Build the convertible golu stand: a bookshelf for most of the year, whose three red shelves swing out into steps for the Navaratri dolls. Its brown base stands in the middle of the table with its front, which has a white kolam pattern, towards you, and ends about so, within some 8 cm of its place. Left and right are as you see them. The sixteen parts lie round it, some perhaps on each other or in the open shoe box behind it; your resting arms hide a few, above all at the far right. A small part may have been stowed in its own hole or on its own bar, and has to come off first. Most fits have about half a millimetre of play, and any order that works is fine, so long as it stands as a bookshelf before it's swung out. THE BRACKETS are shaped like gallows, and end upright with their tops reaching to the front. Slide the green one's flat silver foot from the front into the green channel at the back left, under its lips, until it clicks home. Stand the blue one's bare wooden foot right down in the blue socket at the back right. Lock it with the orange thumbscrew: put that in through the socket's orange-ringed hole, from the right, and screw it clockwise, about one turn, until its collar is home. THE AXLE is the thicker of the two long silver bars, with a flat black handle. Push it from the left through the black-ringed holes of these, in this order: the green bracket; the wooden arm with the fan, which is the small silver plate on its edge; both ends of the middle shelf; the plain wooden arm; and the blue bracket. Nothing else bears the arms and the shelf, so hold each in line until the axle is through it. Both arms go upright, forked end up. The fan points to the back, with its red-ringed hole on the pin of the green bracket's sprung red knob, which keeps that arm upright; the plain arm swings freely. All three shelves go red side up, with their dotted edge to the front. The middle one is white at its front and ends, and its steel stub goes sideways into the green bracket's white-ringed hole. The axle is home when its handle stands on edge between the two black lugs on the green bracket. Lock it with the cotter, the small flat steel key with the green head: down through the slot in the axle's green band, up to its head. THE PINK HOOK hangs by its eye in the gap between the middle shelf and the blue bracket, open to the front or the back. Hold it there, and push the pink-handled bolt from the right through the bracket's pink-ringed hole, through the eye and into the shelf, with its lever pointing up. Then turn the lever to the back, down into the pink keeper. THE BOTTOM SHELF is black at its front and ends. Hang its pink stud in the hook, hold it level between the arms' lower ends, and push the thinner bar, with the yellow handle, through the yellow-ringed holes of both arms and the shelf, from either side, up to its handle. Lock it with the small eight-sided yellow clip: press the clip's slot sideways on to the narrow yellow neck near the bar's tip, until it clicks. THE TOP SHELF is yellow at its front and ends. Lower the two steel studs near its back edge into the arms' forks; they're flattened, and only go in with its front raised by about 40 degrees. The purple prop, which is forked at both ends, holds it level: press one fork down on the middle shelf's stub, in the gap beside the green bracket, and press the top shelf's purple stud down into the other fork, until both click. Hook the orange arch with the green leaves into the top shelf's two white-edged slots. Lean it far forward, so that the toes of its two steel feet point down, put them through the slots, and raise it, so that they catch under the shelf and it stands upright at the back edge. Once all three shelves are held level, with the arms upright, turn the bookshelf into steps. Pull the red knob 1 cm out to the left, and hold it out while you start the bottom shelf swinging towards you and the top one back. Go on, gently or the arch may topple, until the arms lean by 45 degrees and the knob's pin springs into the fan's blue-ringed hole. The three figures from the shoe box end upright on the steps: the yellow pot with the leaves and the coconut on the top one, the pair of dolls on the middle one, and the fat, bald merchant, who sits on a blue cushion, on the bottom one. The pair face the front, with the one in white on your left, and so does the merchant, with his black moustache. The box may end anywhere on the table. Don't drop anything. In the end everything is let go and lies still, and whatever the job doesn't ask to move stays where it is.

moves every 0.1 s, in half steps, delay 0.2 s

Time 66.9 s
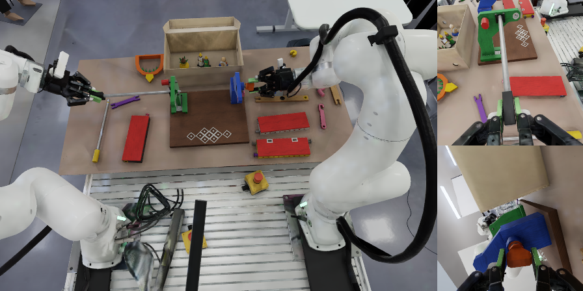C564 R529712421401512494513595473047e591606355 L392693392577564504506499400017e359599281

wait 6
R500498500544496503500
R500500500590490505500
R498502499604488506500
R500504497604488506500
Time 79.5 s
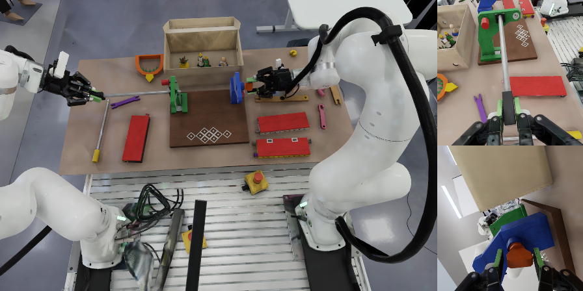C564 R526712420401511494512596473051e592606355 L392693392577564504506499400017e359599281

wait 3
R500500500546494502500
R500500500590490505500
R501502498603488505500
R501502498603488505500
R500502497603488505500
R500500497601488506500
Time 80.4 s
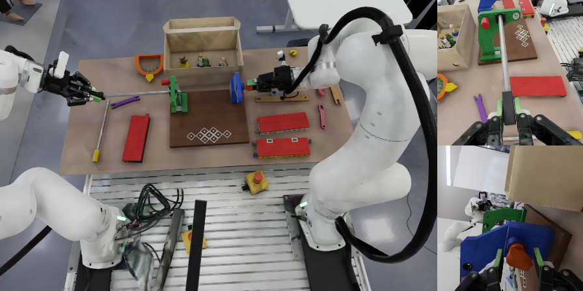C564 R526711421401512494509593535051e592606355 L392693392577564504506499400017e359599281

R501500498601488506500
R501500498603488505500
R500500497560492503500
R500500497516496500500
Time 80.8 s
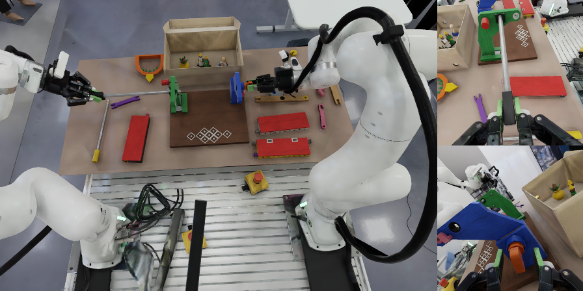C564 R526711421401512495500542591051e592606355 L392693392577564504506499400017e359599281

R501498498498498499460
R501498498498498499460
R501498498500498500460
R500498500500500500462
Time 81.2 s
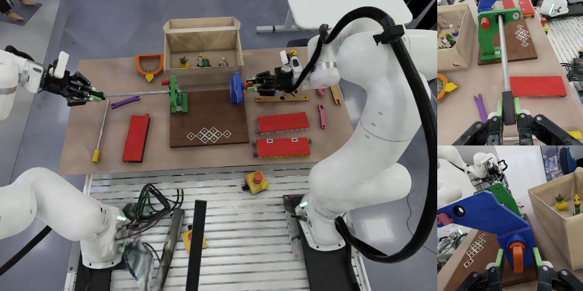C564 R526711420401512494498527596043e592606355 L392693392577564504506499400017e359599281

R500498500500500500472
R500500500500500500481
R500500500500500500487
R500500500500500500487
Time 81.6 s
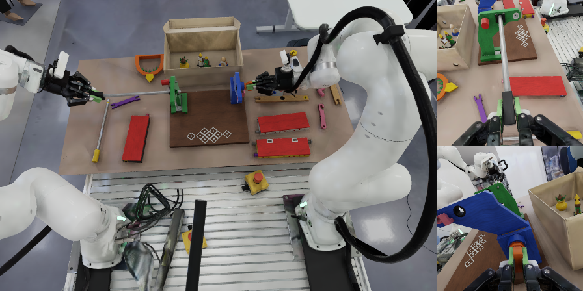C564 R526711420401512494497527596014e593606355 L392693392577564504506499400017e359599281

R500500500500500500487
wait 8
R500500500470504498490
R497500500440506497490
R494500501430508496490
R492502501431508495490
R488502498431508495490
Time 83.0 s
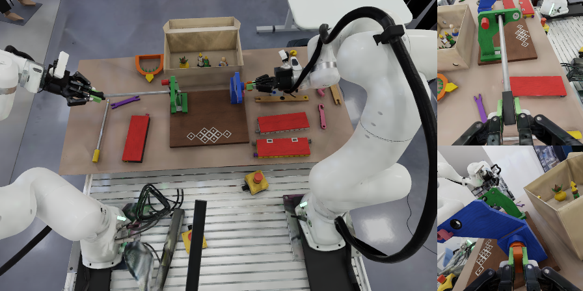C564 R526711420401512494501552585014e592606355 L392693392577564504506499400017e359599281

R486502498431508495490
R486502498430508496490
R486504498429508495490
R487502500430508496490
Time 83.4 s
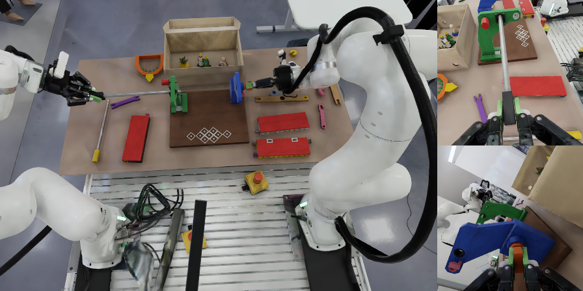C564 R526711420401512494507587548015e592606355 L392693392577564504506499400017e359599281

R487502500431508495490
R487502500431508495490
R486502498430508494490
R500500500500500500490
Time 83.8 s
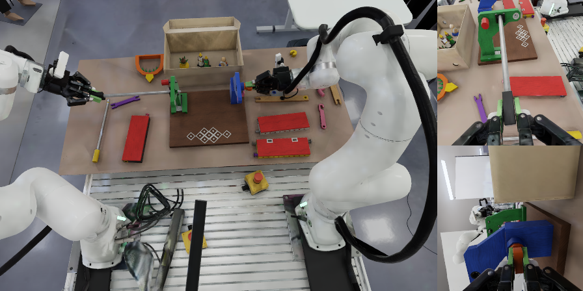C564 R526712420401511494512599498015e592606355 L392693392577564504506499400017e359599281

R500500500500500500490
R500500500484502500490
R500500500488500498490
hold
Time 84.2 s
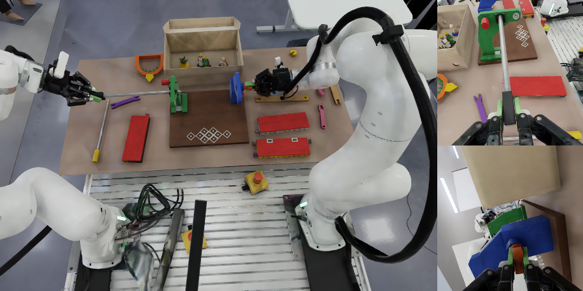C564 R526712420401512494512597481016e592606355 L392693392577564504506499400017e359599281

hold
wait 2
R500500500500500500535
R500500500500500500535
R500500500500500500534
